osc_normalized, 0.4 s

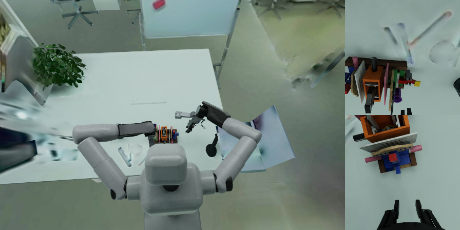R 448 -144 109, 2 30 -95, 97 -25 -6, 31. L 407 111 170, 39 3 -92, -10 99 -1, 4. Camera -170 4 1345, 51 -3 -86, -6 -100 0

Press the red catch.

[0.000, 0.000, 0.000, 0.000, 0.000, 0.000, 0.09, 0.201, 0.227, -0.269, -0.018, -0.133, 0.135, 1.00]
